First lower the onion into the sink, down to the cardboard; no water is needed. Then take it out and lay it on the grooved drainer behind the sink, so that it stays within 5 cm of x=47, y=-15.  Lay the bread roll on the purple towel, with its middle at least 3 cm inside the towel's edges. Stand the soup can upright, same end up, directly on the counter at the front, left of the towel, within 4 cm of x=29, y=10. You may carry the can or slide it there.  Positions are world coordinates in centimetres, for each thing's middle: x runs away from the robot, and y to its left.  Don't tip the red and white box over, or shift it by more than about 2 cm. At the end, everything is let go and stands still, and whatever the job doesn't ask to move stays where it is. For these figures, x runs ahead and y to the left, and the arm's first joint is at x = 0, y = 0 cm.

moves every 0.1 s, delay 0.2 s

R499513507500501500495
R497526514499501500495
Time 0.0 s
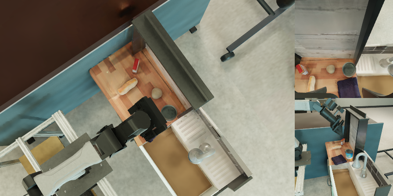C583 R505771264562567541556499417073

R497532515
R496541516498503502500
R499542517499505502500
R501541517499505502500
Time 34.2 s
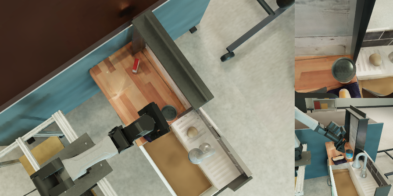C583 R513809263568564537549498413073

R522510514502500497500
R520509513502500497500
R519505512502500497500
R518502511502500497500
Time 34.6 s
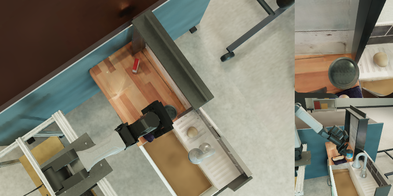C583 R516816266567565536549498413073

R516502510502500497500
R514503509
R513505508
R512506508
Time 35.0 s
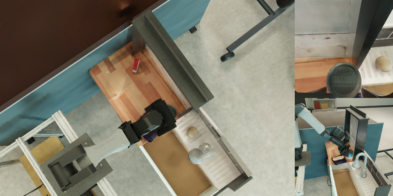C583 R519817267568564537549498413073

R512504508
R510502507
R509500506
R508500505
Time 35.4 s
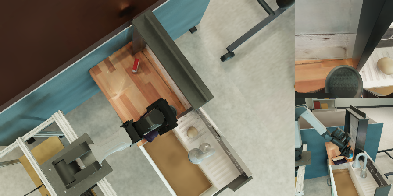C583 R521819268568563537549498413073

R507501504
R506501504
R506501504
R504501503
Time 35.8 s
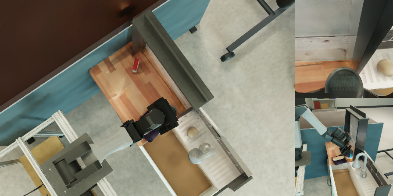C583 R522819269569563537549498413073

R503500502
hold
hold
hold
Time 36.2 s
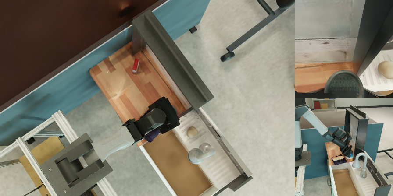C583 R523819270569562537549498413073

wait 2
R499501500500499501493
R499501500500499500493
R499501500500499500487
R499501499499500500487
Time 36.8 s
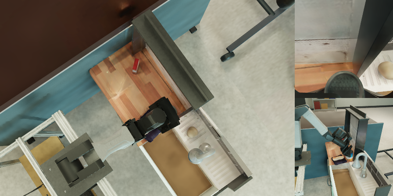C583 R523819270569562537549498413067

R499501499499500500493
R499501499500500500487
R499501500500500501493
R499501500500500501493
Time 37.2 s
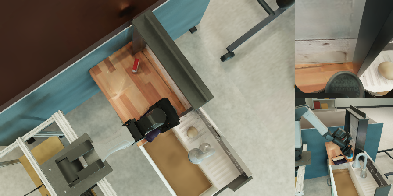C583 R523819270569562537549498413062

R499501499500500500493
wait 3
R498489506
R496477514
R486471519502498496490
R478466521505498492490
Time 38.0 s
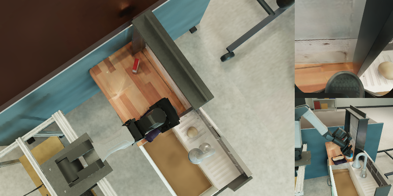C583 R522819271568563537550498413062

R468471515506498491490
R462481509505498492490
R466489505504498494490
R466491502503497497490
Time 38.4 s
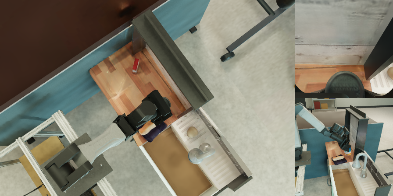C583 R513811278569557545555498417062

R465489501502496499490
R461489500501495500490
R470493498500497501490
R467502494497497503490
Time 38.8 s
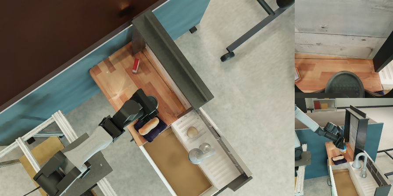C583 R501809280567554551561498421062

R463508491495496505490
R460509490494496506490
R463510491495496506490
R470512490495497505490
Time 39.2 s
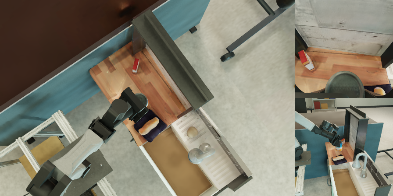C583 R491809281563556554566498425062

R474516489495498504490
R482518490496500503490
R490516492498501502490
R497513494
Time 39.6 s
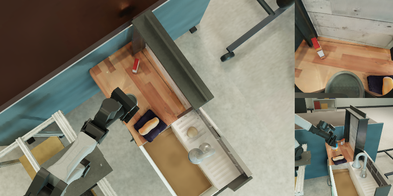C583 R482812280557561556571498430062

R499510497
R500509499
R500509499
R500508500
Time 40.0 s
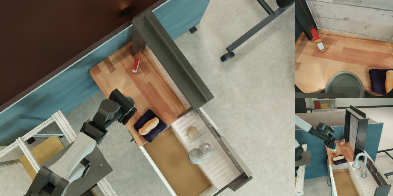C583 R480817279555563554571498430062

R500507500
R501504500
hold
hold
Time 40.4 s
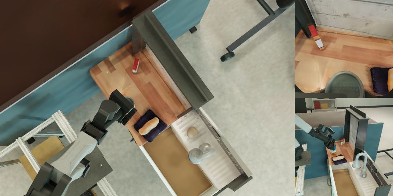C583 R479819278555563554571498430062

hold
R500501498
R500501498
hold
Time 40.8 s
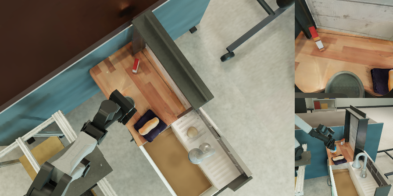C583 R480819279556562555571498430062

hold
hold
R499500500500500500514
R499500500500500500513
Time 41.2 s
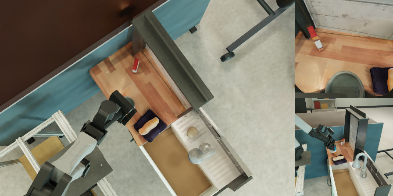C583 R480819278557562554570498429062

R499500500500500500511
hold
hold
hold
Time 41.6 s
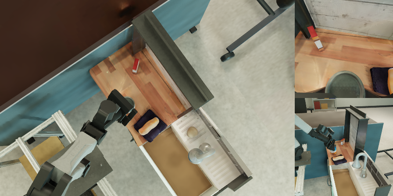C583 R480819278557562554570498429075

R497482497
R495464494
R492445492
R492434492
R492457491496500502500
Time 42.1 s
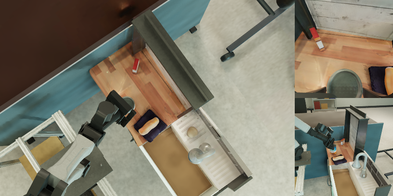C583 R479810278558560556570499429075

R492487487493500504500
R492511485490500506500
R493515487491500505500
R496509492494500503500
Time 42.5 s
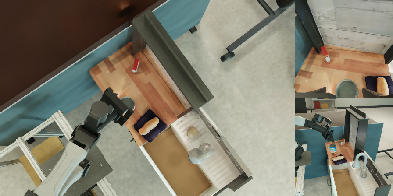C583 R478797278559557558570500429075

R498505495496500502500
R499503497497500502500
hold
R501498501
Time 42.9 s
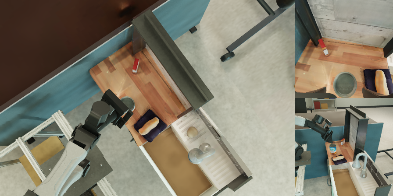C583 R477800276557562554570498429075

R502495503
R502494504
R502495503
R501498502
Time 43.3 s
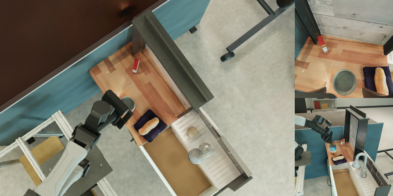C583 R476800275556564553570497429075

hold
hold
hold
hold
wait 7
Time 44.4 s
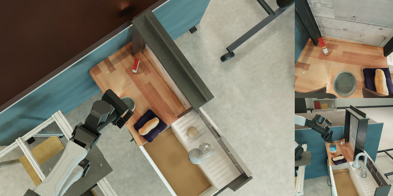C583 R477800276556563554570497429075

hold
hold
hold
hold
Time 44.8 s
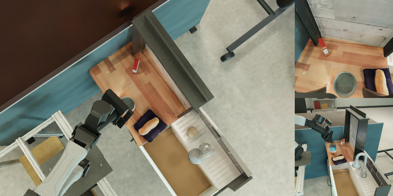C583 R477799276557562554570498429075

done
